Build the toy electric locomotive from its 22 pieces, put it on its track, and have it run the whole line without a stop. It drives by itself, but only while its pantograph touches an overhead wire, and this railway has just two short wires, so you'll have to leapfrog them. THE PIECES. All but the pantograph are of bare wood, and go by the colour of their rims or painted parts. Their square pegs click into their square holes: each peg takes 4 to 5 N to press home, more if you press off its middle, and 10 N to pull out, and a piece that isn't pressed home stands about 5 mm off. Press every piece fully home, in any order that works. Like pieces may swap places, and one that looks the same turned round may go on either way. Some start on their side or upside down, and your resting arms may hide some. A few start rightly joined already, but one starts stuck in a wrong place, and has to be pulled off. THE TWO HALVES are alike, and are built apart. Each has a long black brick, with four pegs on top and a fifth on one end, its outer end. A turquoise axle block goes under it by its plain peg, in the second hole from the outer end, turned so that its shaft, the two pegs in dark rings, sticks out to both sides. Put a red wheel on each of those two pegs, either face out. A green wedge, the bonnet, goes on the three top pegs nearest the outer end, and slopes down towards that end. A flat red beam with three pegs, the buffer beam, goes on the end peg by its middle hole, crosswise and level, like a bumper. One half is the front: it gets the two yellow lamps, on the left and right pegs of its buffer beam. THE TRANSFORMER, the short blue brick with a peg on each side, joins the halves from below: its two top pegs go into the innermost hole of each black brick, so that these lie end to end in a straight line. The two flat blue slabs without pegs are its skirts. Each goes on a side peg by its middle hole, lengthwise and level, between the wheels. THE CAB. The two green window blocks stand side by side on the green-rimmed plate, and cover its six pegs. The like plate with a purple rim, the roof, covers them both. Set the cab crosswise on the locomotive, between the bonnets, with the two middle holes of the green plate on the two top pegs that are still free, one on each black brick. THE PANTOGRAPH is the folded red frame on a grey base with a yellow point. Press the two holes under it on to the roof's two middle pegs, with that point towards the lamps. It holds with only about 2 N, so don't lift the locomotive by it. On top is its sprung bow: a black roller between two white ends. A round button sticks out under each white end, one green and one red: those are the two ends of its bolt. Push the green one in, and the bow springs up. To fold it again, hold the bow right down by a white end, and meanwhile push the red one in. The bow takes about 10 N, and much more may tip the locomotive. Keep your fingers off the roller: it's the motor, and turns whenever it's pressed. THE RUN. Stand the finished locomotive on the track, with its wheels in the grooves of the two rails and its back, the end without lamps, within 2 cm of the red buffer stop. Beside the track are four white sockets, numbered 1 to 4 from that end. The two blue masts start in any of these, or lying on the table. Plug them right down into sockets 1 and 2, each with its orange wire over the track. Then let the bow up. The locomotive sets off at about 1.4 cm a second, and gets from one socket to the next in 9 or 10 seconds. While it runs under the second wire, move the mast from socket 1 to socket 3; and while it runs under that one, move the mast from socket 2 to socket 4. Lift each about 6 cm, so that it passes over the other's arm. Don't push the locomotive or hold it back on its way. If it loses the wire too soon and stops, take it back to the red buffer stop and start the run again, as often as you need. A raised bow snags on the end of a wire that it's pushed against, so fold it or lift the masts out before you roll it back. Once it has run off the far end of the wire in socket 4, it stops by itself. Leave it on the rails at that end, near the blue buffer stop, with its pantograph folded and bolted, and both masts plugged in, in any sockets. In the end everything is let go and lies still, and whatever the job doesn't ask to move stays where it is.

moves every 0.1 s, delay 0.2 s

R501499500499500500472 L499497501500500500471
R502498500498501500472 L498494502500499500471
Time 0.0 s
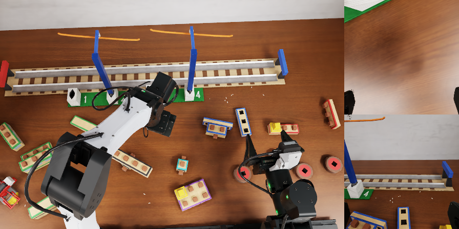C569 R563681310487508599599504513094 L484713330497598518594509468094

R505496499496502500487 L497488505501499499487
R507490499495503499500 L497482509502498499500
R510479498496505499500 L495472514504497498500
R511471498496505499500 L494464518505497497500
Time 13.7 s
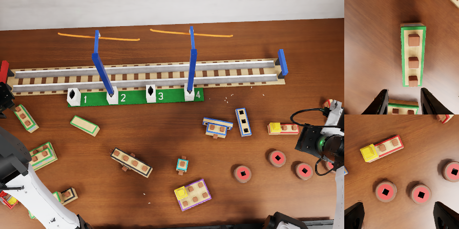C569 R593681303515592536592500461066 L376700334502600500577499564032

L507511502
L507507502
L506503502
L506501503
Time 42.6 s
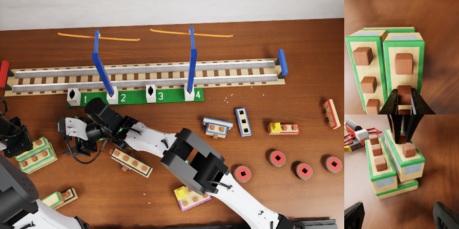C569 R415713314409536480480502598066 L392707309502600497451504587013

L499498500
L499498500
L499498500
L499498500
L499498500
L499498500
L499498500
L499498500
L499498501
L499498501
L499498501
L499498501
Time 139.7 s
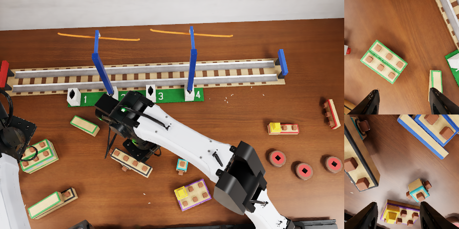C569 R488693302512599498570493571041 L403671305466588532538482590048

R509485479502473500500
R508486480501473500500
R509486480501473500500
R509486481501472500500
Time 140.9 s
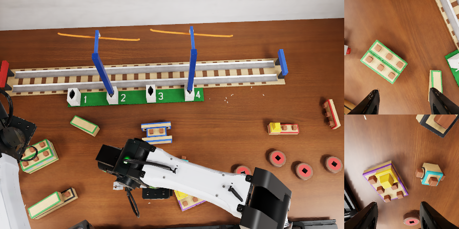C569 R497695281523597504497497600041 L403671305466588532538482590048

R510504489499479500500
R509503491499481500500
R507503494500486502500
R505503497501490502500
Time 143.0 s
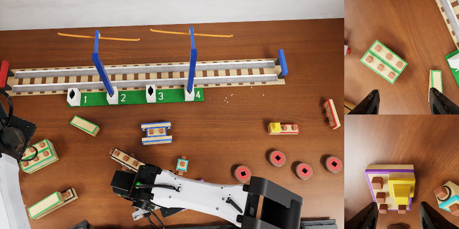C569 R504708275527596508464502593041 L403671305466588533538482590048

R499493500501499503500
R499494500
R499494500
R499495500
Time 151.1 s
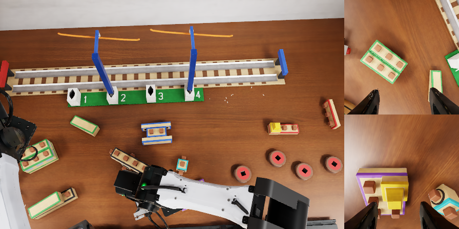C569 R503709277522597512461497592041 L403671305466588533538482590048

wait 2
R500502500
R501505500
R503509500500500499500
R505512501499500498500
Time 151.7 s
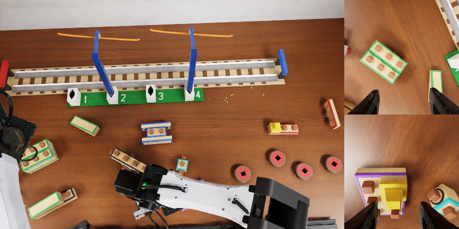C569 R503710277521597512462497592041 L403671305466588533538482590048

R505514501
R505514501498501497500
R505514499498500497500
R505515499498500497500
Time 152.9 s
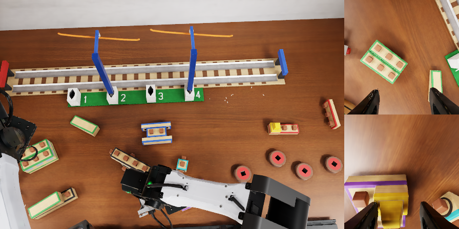C569 R505715278520597512463497593041 L403671305466588533538482590048

R505512497497500495500
R505512498498500496500
R505512498498500496500
R505512497498500495500
R505512497498500495500
R505512498498500495500
R505512498498500496500
R505512498498500496500
R505512497498500495500
R504510497498500496500
R503507497498499497500
R503504496
R502502495499499498500
R501499495499498499500
R500497495500498500500
R500497495
R500498496
R501499496
R501500496
R501500496
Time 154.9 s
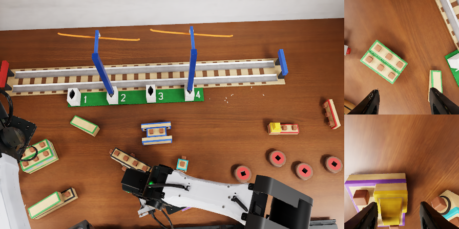C569 R505715278519597512463496593041 L403671305466588533538482590048

R501500496
R501500496
R501500496
R501500496
R500500497
R500500497
R500500497
R500500497
R500500497
R500500497
R500500497
R500500498
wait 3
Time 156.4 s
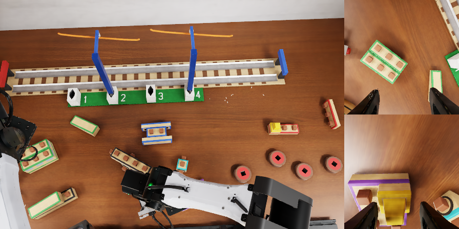C569 R505715277520597512462496592041 L403671305466588533538481590048

R501502500
R502504501499501499500
R503506501499501498500
R504507501499501497500
R505509502499501496500
R506511502498502496500
R507513503498502495500
R507514502498502494500
R506512502498501495500
R505510502498501496500
R505508502499501497500
R504507502499502497500
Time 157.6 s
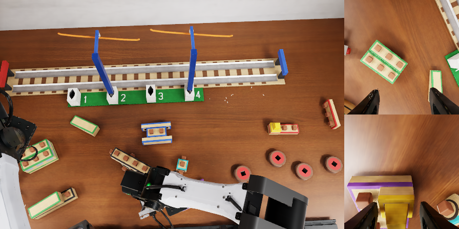C569 R506716277522597511462498592041 L403671305466588533538481590048

R505507502499502497500
R505507502499502497500
R504507502499502497500
R504508502499502497500
R504507502499502497500
R504507502499502497500
R504507503499502497500
R504508503499502497500
R504507502499502497500
R504507503499502497500
R504508503499502497500
R504507503499502497500
R504507503499502497500
R502503503499502499500
R500498504500502501500
R501499504
R501499504
R501499504
R501499504
R502501503500502500500
R502504502499501499500
R503507501499500498500
R504509500499500497500
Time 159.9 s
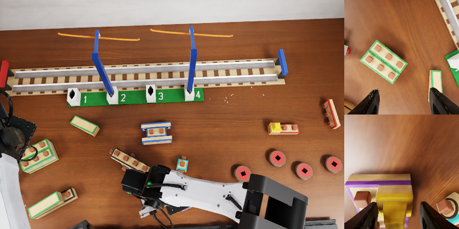C569 R506716278523597511463498593041 L403671305466588533538481590048

R504509500499500497500
R503509500499500497500
R503508500499500497500
R503508500499500497500
R503508500499500497500
R503508500499500497500
R502508500499500497500
R502507500
R501505500
R500503501
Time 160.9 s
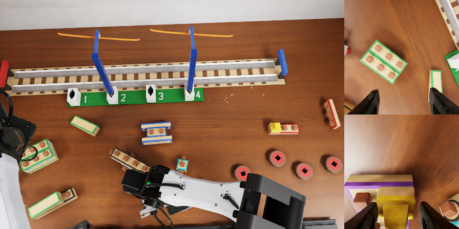C569 R507717278524596510463500593041 L403671305466588533538481590048

R501503501
R501503501
R500503501
R500503501
R500503501
R500503500
R500503501
R500502501
R500502501
R500502501
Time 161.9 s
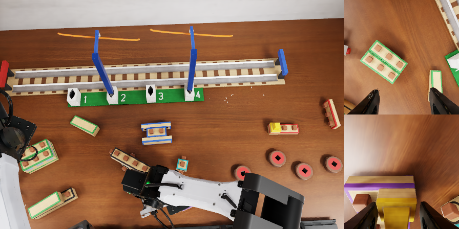C569 R507718278525596510463500593041 L403671305466588533538481590048

hold
hold
R500502500
R500502500
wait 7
R500500500500500500460
R500500500500500500460
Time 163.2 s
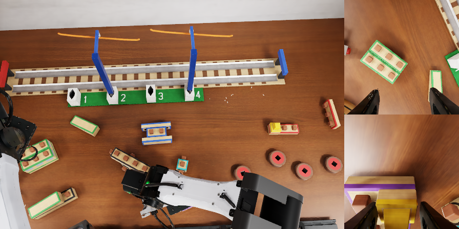C569 R507718278526596510463500593041 L403671305466588533538481590048

R500500500500500500471
R500500500500500500471
R500500500500500500471
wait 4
R500497500 L502500502501501500534
R500494500501500501490 L503499505502501500534
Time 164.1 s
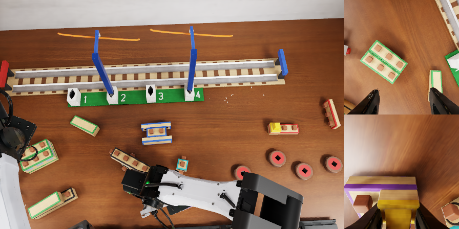C569 R507718278526596510463500593030 L403671305466588533538481590048

R499487501503500503490 L505499511504501500515
R499480501504500504490 L508498515505502500500
R499471501503500503490 L513498520507502500500
R498464501501500502490 L516498524508503499500
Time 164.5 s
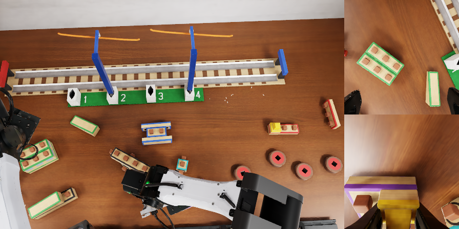C569 R507718278526596510463500593030 L404671307465587535540479589082

R496467504502503503490 L521500528510503498500
R493470507504505506490 L525501530510503497500
R495475507504505506490 L523504523508502496500
R499478509506508506490 L526506522508502495500
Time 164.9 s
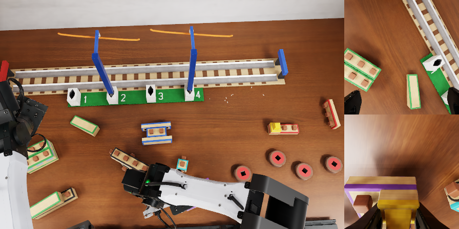C569 R510712277531595509463503593030 L409668317466581548545470584082

R502480511507510506490 L529508523509503494500
R506480511508511505490 L534508525510504493500
R505483509507509505490 L525508515506502494500
R511484508507510504490 L528509513506503493500
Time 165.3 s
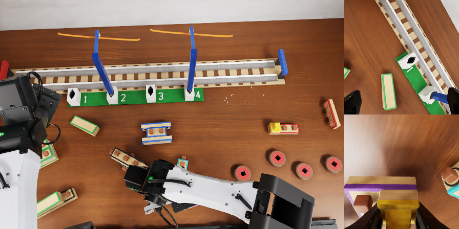C569 R512709279530595510468500595030 L417667326471575559548458577082

R518485508508513502490 L532508516508504493500
R522484510510515502490 L540508518510505492500
R515486507508512502490 L528507510506503493500
R517487507509513502490 L529506506506504492500
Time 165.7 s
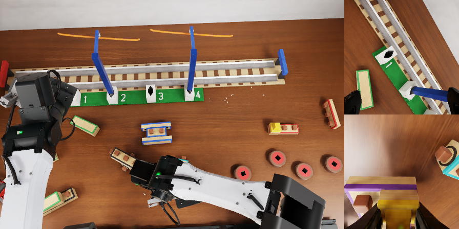C569 R516707281531594513477494597030 L427667333477569569550448569082

R521487508510514502490 L534505508509505492500
R525486509511516502490 L543505509510507491500
R526485509512517502490 L545507506508507489500
R526485508512517502490 L545506504508507488500
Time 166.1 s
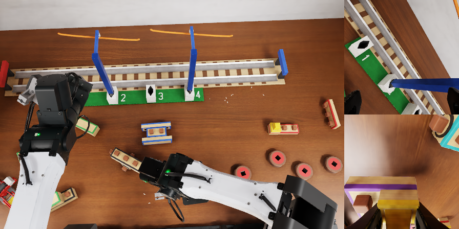C569 R522705283533593515489488599030 L437667337485562577550438560082

R526486508512517501490 L543505502508507488500
R523487507512516502490 L544504499508507488500
R521489507512515502490 L545504496507508487500
R520489506511513502490 L542504495506507487500
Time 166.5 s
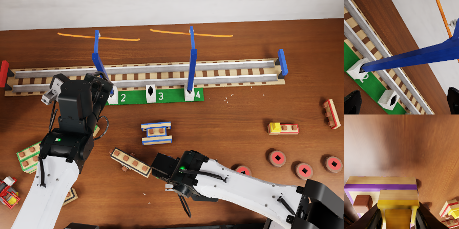C569 R531702285536591518504479598030 L452667340498553585548426547082

R516491506510514503490 L542504492506508487500
R513492506510514504490 L543504490506509486500
R510494506509513505490 L540505489504508487500
R507496508510514508490 L540508487504509487500
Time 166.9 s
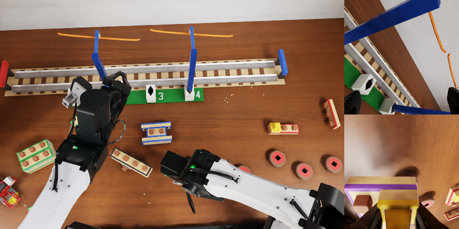C569 R536701286539590521516471594030 L466667339511542590542416534082

R504498510510516510490 L541511485504510486500
R502498509510516510490 L537514484502509488500
R500499509509516511490 L536518481501510488500
R499499509509516512490 L536521480502510487500
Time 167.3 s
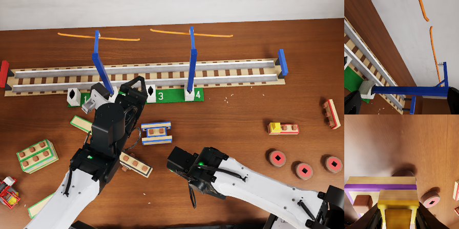C569 R539702288537591522530467589030 L479667336525532591533408523082

R498498509508515512490 L533525480500510489500
R496499509508517514490 L531531476497510490500
R494501511508519517490 L530531473498511489500
R493501512508521519490 L527528474498510490500
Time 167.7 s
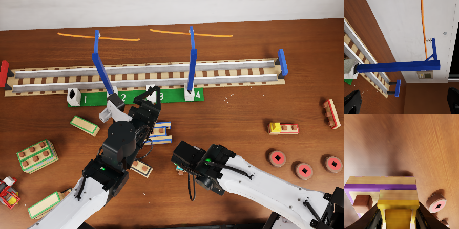C569 R539704292531592524545463581030 L490669331538520590521403513082

R493500512508521519490 L522528477496509492500
R492499513508521520490 L518523488496507495500
R491499514507521520490 L516518497496505496500
R491497515507520521490 L514517503496504499500
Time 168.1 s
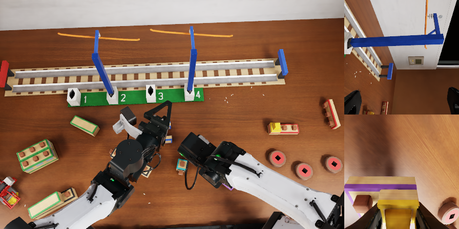C569 R537706297521594528565466567030 L498674324548513587511401509082

R490496515507520521490 L513513506497504500500
R490494516507519521490 L510506505499503499500
R490494516506519522490 L509499504500503498500
R491492518507519522490 L507495503500502498500
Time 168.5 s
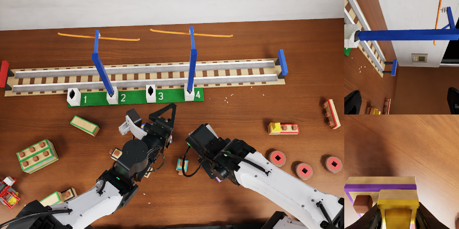C569 R535707303509594533583474550030 L500680325549516586511401512082

R489491519507519523490 L507495502
R491491518507519523490 L506496502
R493489519507519523490 L506497502
R494487519507518524490 L506497502
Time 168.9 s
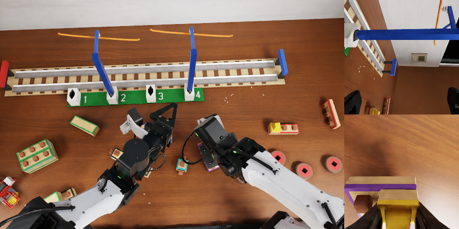C569 R533707310498591541594487532030 L501680325550515585510401512082

R495484520507517524490 L506497502
R496481520507517524490 L506497502
R497480520508516524490 L506497502
R498478520508515524490 L505499501
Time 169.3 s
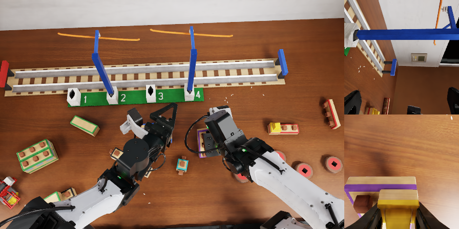C569 R533705317488586550599505514030 L501679325550515585509401512082

R499477519508515524490 L504501500
R500474520509514525490 L502501499
R501473519509514525490
R504471518510513525490
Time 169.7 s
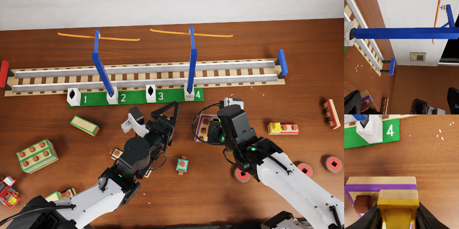C569 R534701325481577561597525499030 L502679326551515585509401512082

R505469517510512525490
R507467517510511525490
R507466516511510525490
R508464514512509525490
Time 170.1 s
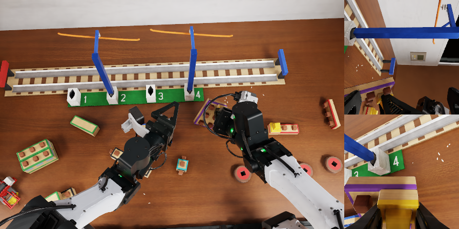C569 R537695333476564573588546489030 L502679326551515585509401512082

R509464512512509525490
R511463510512507524490
R511463508512506524490
R504468506510505523490
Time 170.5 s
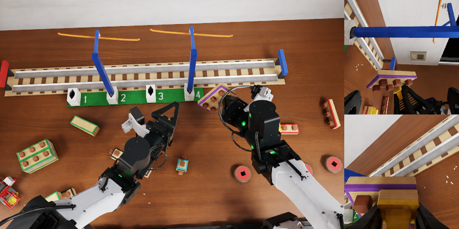C569 R542687339474547584574566486030 L502679325551515585509401512082

R496474505509505523490
R482485504506506525490
R473497504503507526490
R465510500499507528490
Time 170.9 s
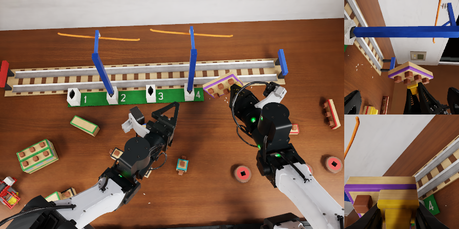C569 R544678343473529592558581491030 L502679325551515585509401512082

R465515497497509528490
R467514492497510529490
R472511491498511528490
R484507493498510522490
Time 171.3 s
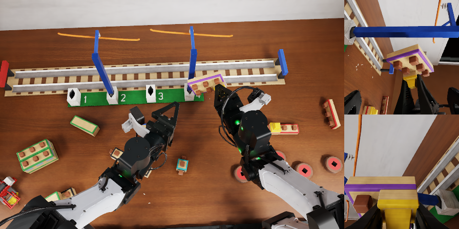C569 R531681343470520593535593491030 L502679325551515585509401512082

R489505493498509519490
R490501492499507517490
R488500491500505516490
R492500493500504513490
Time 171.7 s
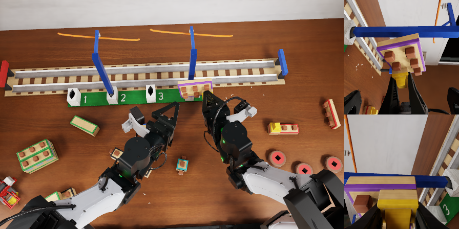C569 R524685340474516595515598488030 L502679325551515585509401512082

R493499494500504511490
R493498494500503510490
R492498493500502510490
R492498493500502510490
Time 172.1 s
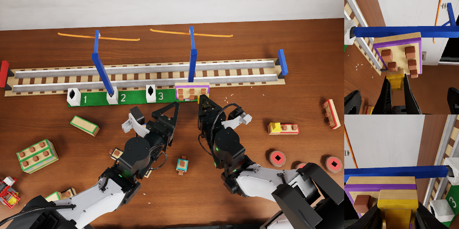C569 R521687338476513596505599487030 L502679325551515585509401512082

R494497495500502508490
R494497495501501508490
R494496494501501508490
R494498495500501506490
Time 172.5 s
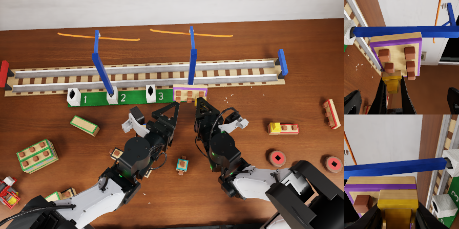C569 R519688337477512597498599487030 L502679326551515585509401512082

R495496496501500505490
R496495498501500504490
R496495498501500503490
R496495498501500503490
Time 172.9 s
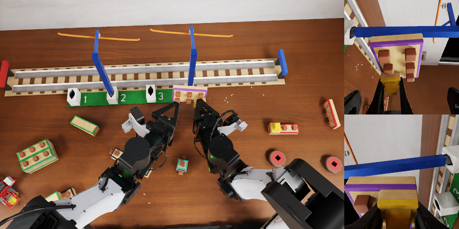C569 R518688336477511597494599487030 L502679326551515585509401512082

R496495498501499503490
R496495498501499503490
R495495498501499503490
R495495498501499503490
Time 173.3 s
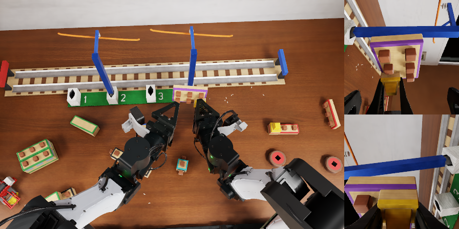C569 R518688336478511597494599487030 L502679326551515585509401512082

R495494498501499503490
R495494498501499503490
R496494498501499503490
R496494498501499503490
R494491497502499505490
R493489496502498506490
R493490497502498505490
R494491497502499504490
R495493498501499503490
R497495499501499502490
R498495499
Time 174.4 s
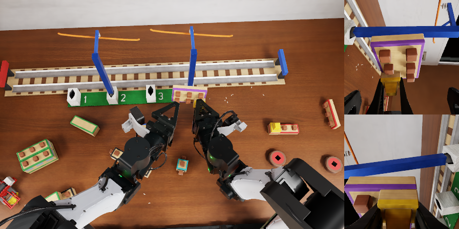C569 R518688336478511597493599487030 L502679326551515585509401512082

R497495499
R497495499
R497495499
R497495499
R496495498
R496495498
R497495499
R497495499
R497495499
R497495499
R497495499
R497495499
R497495499 L502501503
R497495499 L503502505500501499500
R498496499 L506505509
R498496499 L508508512499502498500
R498496499 L511509516498502498500
R498497499 L511509519498502498500
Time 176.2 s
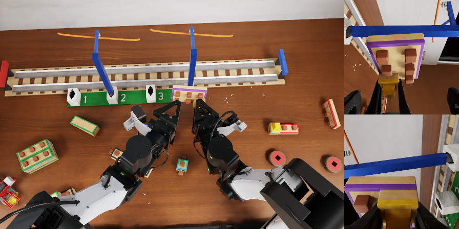C569 R518688336478511597493599487030 L504679327552514584508401511082

R498496499 L511508521
R498496499 L509507521
R498496499 L505505515
R498497499 L503505514
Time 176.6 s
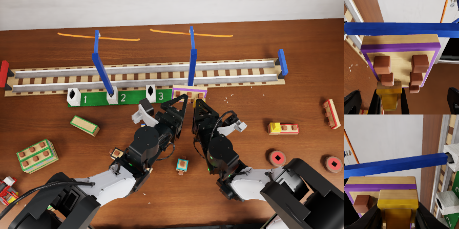C569 R518688336477510597493599488030 L509681333554514583507401512082

R498497499 L502505513
R498497499 L502507513
R498497499 L501506512
R498496499 L499506509
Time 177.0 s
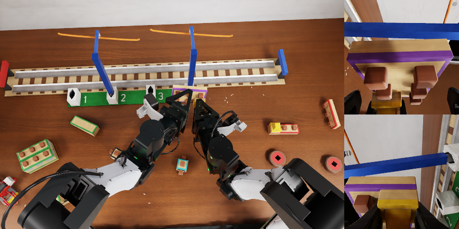C569 R518688336477510597492599488030 L512682336555514582506401512082

R498497499 L499506509
R498497499 L499506510
R498497499 L500507511
R498497499 L499506510
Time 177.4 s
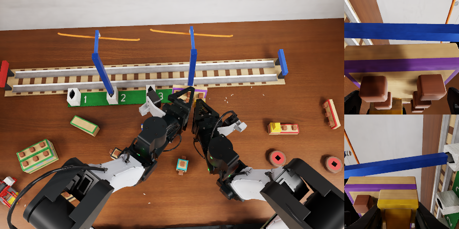C569 R518688336477510597492599488030 L513682338555514582506401512082

R498497499 L497506507
R498497499 L496505505
R499497500 L495505504
R499497500 L495505504
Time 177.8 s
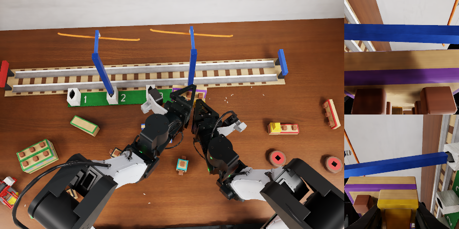C569 R518688336477510597492599488030 L514682340555514582506401512082

R500497500 L495505504
R500497500 L495505504
R500497500 L495505504
R500497500 L497505503
R500497500 L499504502
R500497500 L500502501
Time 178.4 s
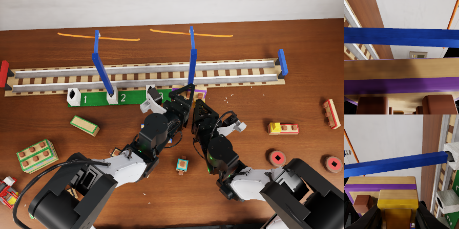C569 R518688336477510597492599488030 L513683341554514583506401512082

R500498500
hold
hold
hold
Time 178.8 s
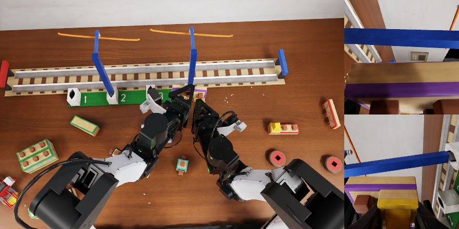C569 R518687336477510597492599488030 L513684341554514583506401513082

L499500500500500500460
L499500500500500500460
R499498501 L499503499499500501460
R499498501 L499503499499500501460
R499498501 L499503499499500501460
